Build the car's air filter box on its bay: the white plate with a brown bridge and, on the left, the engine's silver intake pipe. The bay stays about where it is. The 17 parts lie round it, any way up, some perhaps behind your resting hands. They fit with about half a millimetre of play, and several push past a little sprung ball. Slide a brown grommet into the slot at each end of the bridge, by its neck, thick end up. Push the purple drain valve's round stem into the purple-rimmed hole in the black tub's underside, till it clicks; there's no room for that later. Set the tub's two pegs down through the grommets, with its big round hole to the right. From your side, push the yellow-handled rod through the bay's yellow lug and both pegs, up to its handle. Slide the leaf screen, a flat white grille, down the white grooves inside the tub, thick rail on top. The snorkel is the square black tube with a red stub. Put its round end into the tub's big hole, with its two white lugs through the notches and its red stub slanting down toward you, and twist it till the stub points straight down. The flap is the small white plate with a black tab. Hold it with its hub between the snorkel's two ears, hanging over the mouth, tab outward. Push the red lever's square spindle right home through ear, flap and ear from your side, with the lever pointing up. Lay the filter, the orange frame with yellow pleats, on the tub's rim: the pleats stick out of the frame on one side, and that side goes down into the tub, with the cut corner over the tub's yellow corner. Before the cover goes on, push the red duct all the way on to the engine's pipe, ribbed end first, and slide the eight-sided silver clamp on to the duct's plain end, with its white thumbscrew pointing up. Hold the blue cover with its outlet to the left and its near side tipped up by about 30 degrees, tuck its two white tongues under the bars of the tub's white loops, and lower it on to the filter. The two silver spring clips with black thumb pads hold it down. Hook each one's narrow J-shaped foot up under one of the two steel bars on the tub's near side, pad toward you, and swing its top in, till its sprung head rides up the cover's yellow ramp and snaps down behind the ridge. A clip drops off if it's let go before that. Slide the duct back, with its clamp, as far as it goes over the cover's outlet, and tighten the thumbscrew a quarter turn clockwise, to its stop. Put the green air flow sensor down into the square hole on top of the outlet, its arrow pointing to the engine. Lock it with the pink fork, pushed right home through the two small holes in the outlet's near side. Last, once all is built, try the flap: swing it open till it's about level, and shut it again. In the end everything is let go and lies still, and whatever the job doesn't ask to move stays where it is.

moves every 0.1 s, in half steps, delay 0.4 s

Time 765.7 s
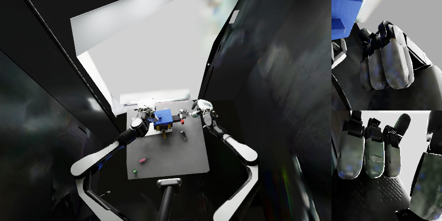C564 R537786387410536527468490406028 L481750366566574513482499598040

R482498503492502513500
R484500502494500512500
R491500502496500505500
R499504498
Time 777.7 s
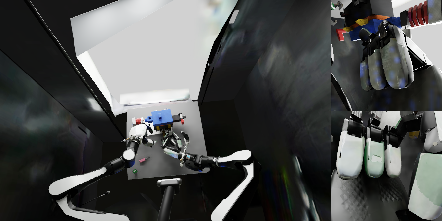C564 R502781346491567574600504508016 L478761336585547522471507596041

R500490510
R501490512
R500494507
R500498503
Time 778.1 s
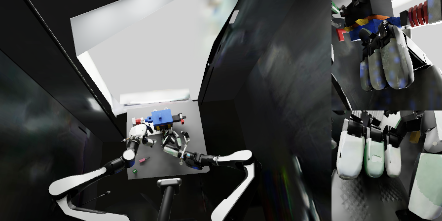C564 R502780347491567574600504508016 L478761336585547522471507596041

hold
hold
hold
hold
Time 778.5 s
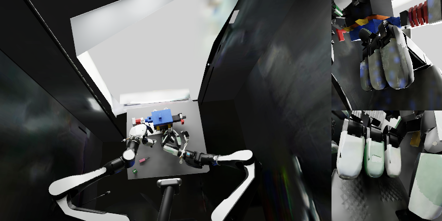C564 R502778349491567574600504508016 L478761336585547522471507596041

R502498496
R504498492502502499490
R506496491
R504492492502502499490
R504494495
R504498495
R503498498
R500498500
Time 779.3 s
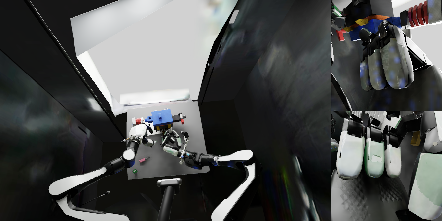C564 R502778347493565575600502508016 L478761336585547522471507596041

hold
hold
hold
hold
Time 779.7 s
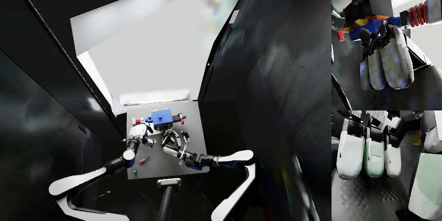C564 R502777347493566575600502507016 L478761336585547522471507596041

R500494500489500498490
R498490501478498497490
R501486504474498495490
R504488505475498494490
R504488505477498492490
R502488506481498492490
R503490508485498494490
R504492509488498494490
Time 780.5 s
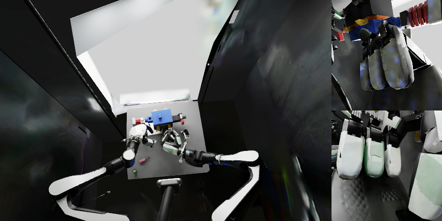C564 R502776347493577563600503507016 L478761336585547522471507596041

R504492509489500496490
R503492508491500494490
R503494508492500496490
R503492508494498495490
